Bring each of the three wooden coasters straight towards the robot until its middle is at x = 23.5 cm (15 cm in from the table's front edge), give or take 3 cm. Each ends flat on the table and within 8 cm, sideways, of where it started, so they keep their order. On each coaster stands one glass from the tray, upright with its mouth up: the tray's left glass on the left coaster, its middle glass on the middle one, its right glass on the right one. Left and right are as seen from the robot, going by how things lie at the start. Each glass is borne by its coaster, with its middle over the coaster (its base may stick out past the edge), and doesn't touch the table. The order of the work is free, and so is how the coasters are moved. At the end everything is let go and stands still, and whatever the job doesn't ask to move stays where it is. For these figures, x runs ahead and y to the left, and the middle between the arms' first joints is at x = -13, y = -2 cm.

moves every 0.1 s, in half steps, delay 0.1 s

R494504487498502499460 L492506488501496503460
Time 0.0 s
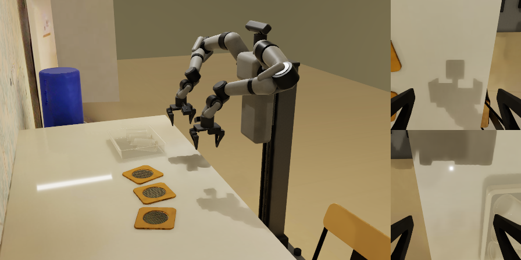C519 R480668747500600501406501466089e510580815 L510664661498600500594501534089e581578628

R488508476496506499460 L481510476504490506460
R478514455490510498460 L469520456507482509460
R474520443488512498469 L466528442509476510469
R477522447490512498485e468534466 L471530446507478509485e499506497
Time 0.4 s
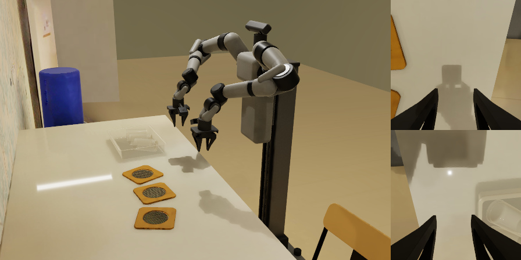C519 R476669740500600497404499471032e507584812 L506667656494600504591503542032e581580627

R479522443488512498500e471534463 L472530451507478509500e496506499
R471518440488514498500 L464526448508478512500
R465516435487514500500 L452522446508478514500
R476524438489512496500 L464532448509478510500
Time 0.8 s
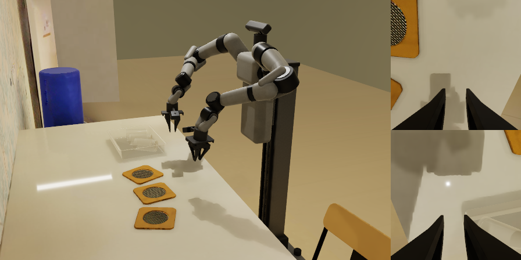C519 R469672729500599489402498480022e501592805 L499672644487599508582506556022e581582627

R477526436489514496500 L465534451511478511500
R471522436488514498500 L461530451510478512500
R473522434486514497500 L460530447508476512500
R475524437486514497500 L461532451510476512500
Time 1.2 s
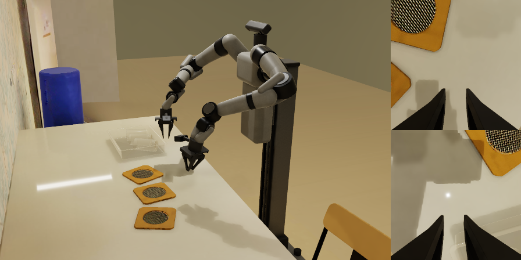C519 R462676716499598480401497490022e497603797 L492678633479597512572507569022e579588626

R475524437488514498500 L461530451510478512500
R475522437488514498500 L463532450509478510500
R473520434488514498500 L461532449508476512500
R471520436488512498500 L461530451510476512500
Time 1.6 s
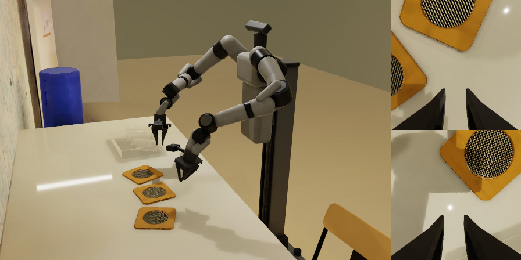C519 R456679703498596472400498501022e495612787 L485684622469594515559507580022e576595626

R471526440490512498500 L461532451511478511500
R470530444489512500500 L461532449511478511500
R472530443489510500500 L463532456511478511500
R478536457494504500500 L468530465512480509500
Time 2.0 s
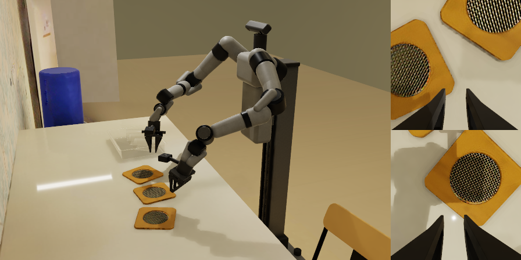C519 R449684692497594466401500510022e495619777 L477689610459590514544506589022e571604628

R483536470496502500500 L473526475510484508500
R486532480 L477520481511490506500
R489528485 L482516485509492505500
R490522486 L486514486505492504500
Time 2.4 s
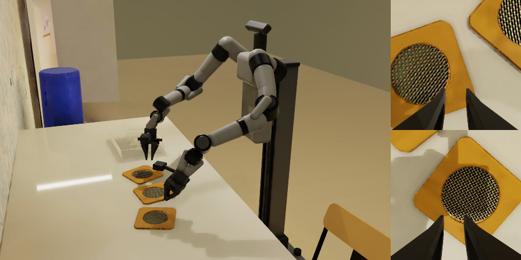C519 R446691687496593464401501512022e495622769 L471693603453587514533503594022e566610630

R493516491 L488512491506496502500
R494514493 L491510495504496501500
R495514496 L493506495
R497512497 L492504493503496503500
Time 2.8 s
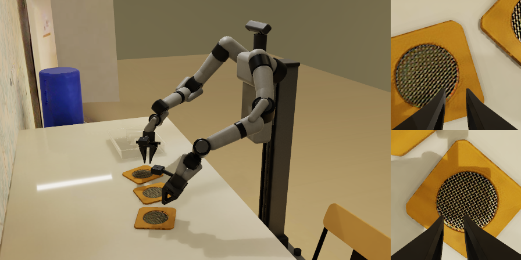C519 R444694685496593463401500513022e496622766 L470695601451586514530502595022e563612632

R500512496 L495504492
R498512495 L494502493504498501500
R497512497 L495506496504498501500
R499510497 L493502497
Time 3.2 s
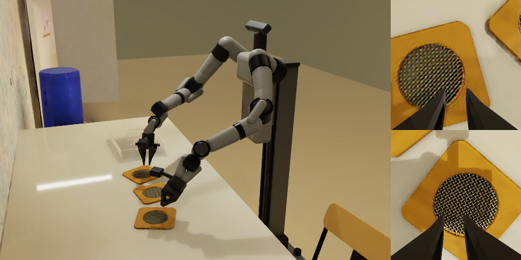C519 R443695684495593463401500513022e496623765 L469696599450585513527501596022e561613632

R500506500 L496500499
R501504498
R500504500
hold
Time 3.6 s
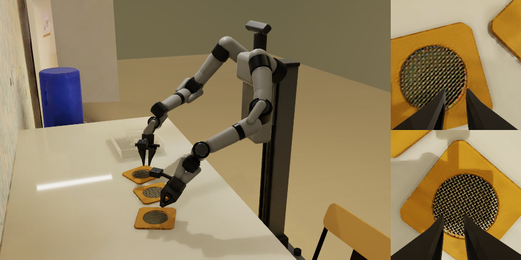C519 R443696684495593463401500513022e496623764 L468697598449585513527501596022e561614633

hold
hold
hold
hold
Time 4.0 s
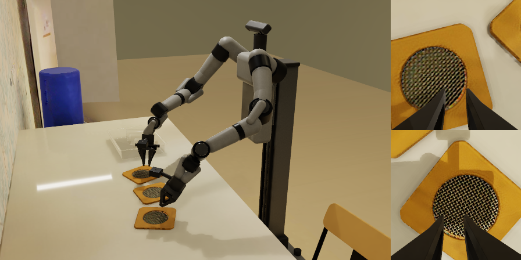C519 R443696684496593463401500512022e496623764 L468696598449585514527501596022e561614633

hold
R505524493 L498524495503486508500
R510552485 L495548490505474515500
R513552488 L502560494501480509500
R510532491 L507550505500492500500
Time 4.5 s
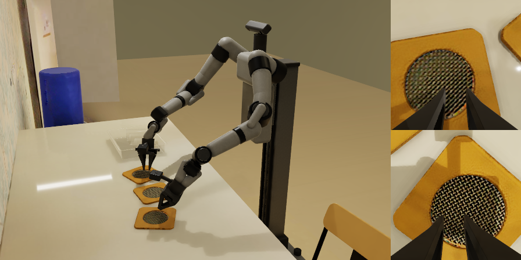C519 R444703683497593463401501512022e497625762 L467701597443581511518499598022e560618634

R499518497 L497524497
R497518501 L500518494
R502520507 L503522497
R506528513 L510526497
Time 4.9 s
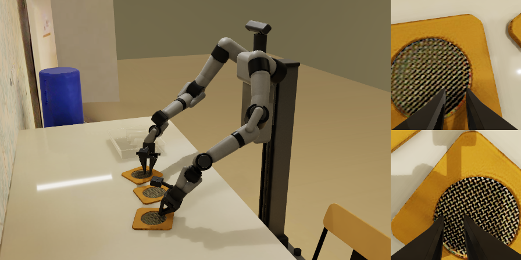C519 R444706681496592462401501512022e498627760 L466705597441580510516500599022e558621637

R513526518 L521526501
R520526527 L530524505
R528526534 L541526509501500492500
R533526538503504497500 L548528508500498489500
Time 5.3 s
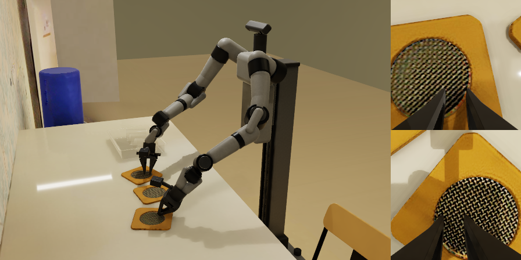C519 R444706681494591460401498511022e499628762 L466705597439579511518500598022e559621637

R540526541506504496500 L559528503498496489500
R545526540506502496500 L567530504497496486500
R546528537507502494500 L569530505497496486500
R546528532507502494500 L567530504497494486500
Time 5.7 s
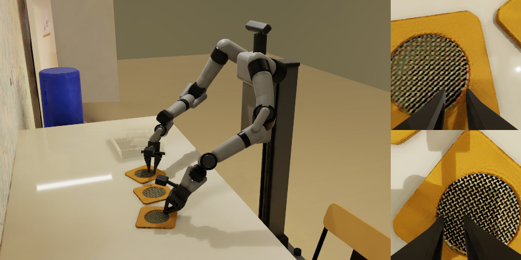C519 R449706685493591459401497511022e500630768 L471705600442581511519500598022e566620634

R546528530507502494500 L566532506497494484500
R549530529505502493500 L566532508497496484500
R549530529505502493500 L567532510497496484500
R550530532507502494500 L567534510497496484500
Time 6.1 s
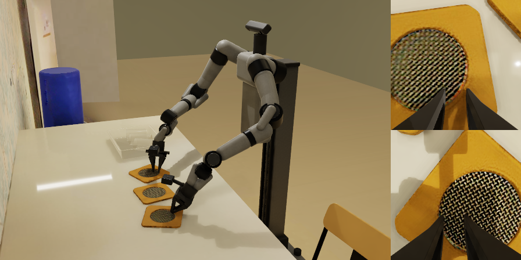C519 R454705687492591459401497512022e502632773 L478705602445583510518500598022e572618631

R553530531507502492500 L567536510497496484500
R553532531507502492500 L570536512497496484500
R553534531507500492500 L572536514498496482500
R554534531507500492500 L574536513498496482500
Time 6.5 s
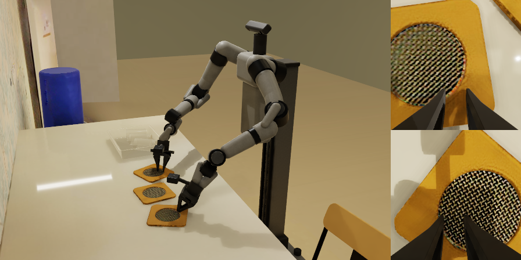C519 R459705688491591459401496512022e504634777 L484705604448585509518501598022e576615629

R556534532507502492500 L576536514498496482500
R558534534507502492500 L576536514498496482500
R558534534508500490500 L578536514498496482500
R558534534508500490500 L577536516498496482500
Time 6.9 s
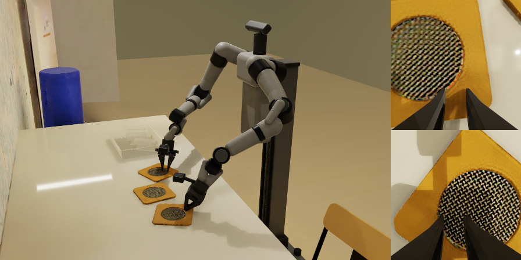C519 R464705690491590458401495512022e506636780 L491705606452587508518501598022e581611628

R558534534508502490500 L580536515499496480500
R559532537508502490500 L580534515499496480500
R559532535508500490500 L579534517501496481500
R559530537510500491500 L579536517500496483500
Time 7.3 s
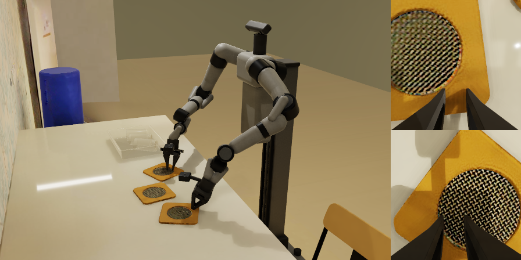C519 R469705692491590458401496512022e508637784 L498705608456589507518501598022e584607627

R574538547511502489500e525512531 L579536517498496482500
R567534538508500490500 L580534520499496480500
R570540546510502491500e527514530 L583532518499496480500
R569536539509500493500 L583532518501496481500
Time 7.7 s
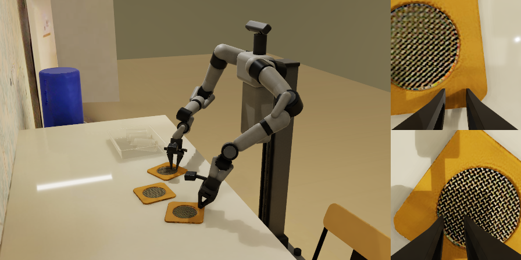C519 R475705694491591459401496512022e510638786 L505705611460591506518502598022e587603626

R556532532508500490500 L583532518501496481500
R558532534508502490500 L583530518498496482500
R559532535510502491500 L578530519498496482500
R556534534510500491500 L574532519500496483500
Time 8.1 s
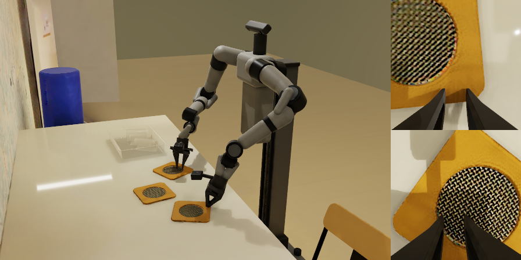C519 R480705696491590458401496513022e513639790 L512705613464593505518502598022e589599625

R565544544513500488500e520508520 L566532516502496484500
R556536534510500491500 L565532516501496485500
R537518531510500491500 L557516513501496485500
R536502530511500489500 L551500511500496487500
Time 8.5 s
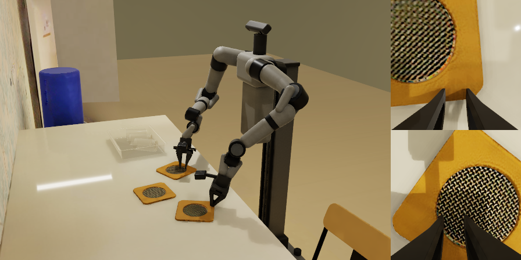C519 R484705697491590458401496513022e515640791 L517705614467594505518501598022e591596625

R527476525508500490500 L540474507500496489500
R515450512 L525452497498498493500
R508436501 L505434487
R499432497 L499428485494498500500
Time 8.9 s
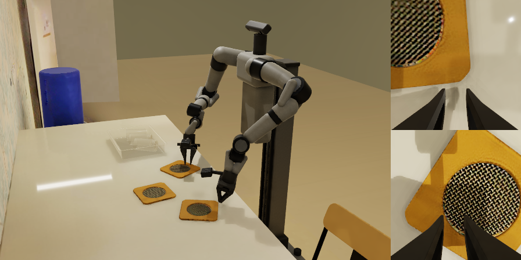C519 R490700701496592462401501513022e515639793 L524701617472596507517498599022e592590625

R497462501 L502456490
R500490500 L507490494
R502506501 L510508497
R503508499 L509512499
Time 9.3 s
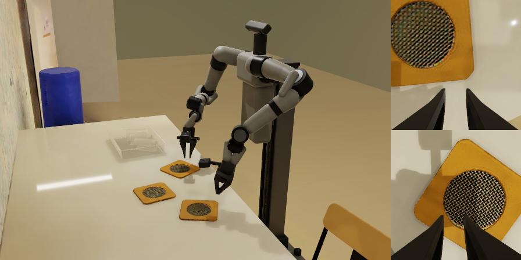C519 R489694700495592462401500512022e514638794 L521692616471595505517500599022e593584626

R500500500 L500500500500500500500
R500500500 L500500500
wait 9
L481512493502506507500
L460528487503512514500
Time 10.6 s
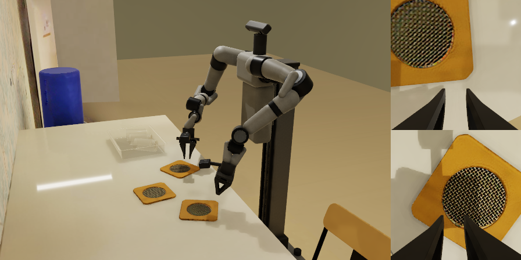C519 R489695701496593463401501513022e513638793 L521693615470595505518500598022e593586626

L454540491507514515500
L449540498507516515500
L448538495506516517500
L449536494506514517500
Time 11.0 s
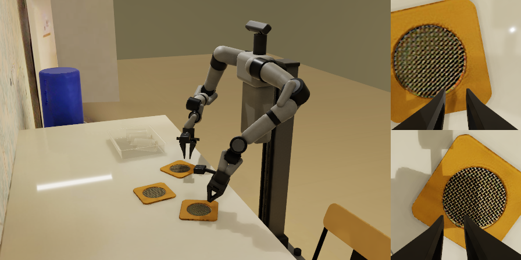C519 R489695701496593463401501513022e513638793 L512700612460591511528501596022e591594625

L470532499507508509500
L488524508506502502500
L496520509
L497520503
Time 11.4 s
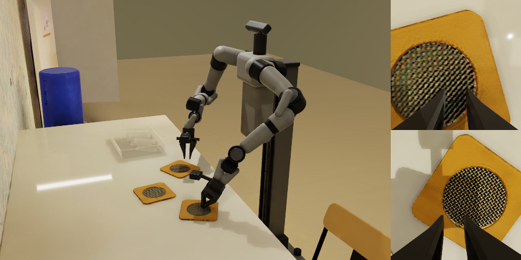C519 R489695701496593463401501513022e513638793 L507705612456588515533500595022e589602626

L503524499
L512528502
L523528507
L535528509503500493500
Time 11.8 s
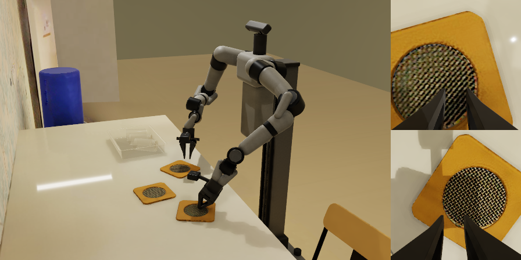C519 R489695701496593463401501513022e513638793 L504705610453587514533503594022e588603626

L549526512502500490500
L558526516502500490500
L571528516500498487500
L576528514499496485500
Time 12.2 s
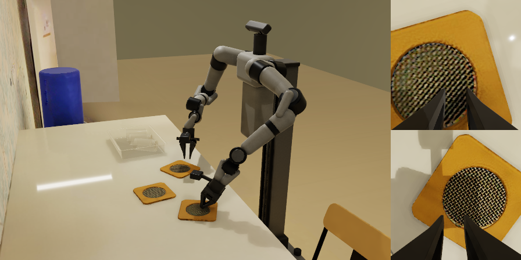C519 R489695701496593463401501513022e513638793 L507705611453587515535503594022e589601626

L573532515501496485500
L569532515500496487500
L563530513500496487500
L561528514501496485500
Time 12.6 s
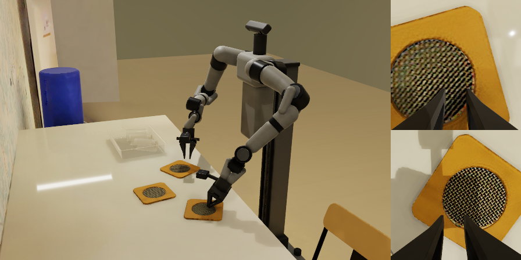C519 R489695701496593463401501513022e513638793 L513705613455589513535503594022e592597625

L550514510502496488500
L541498509502496490500
L530472505501496492500
L516448497
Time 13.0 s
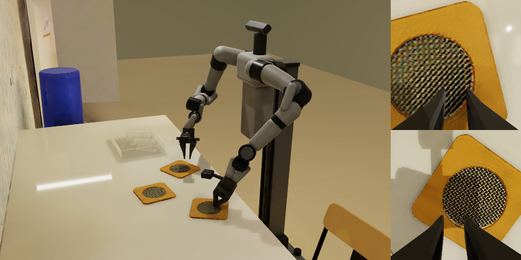C519 R489695701496593463401501513022e513638793 L520705615460591515534500594022e593593625

L496432488
L492428482
L496456488
L502488494
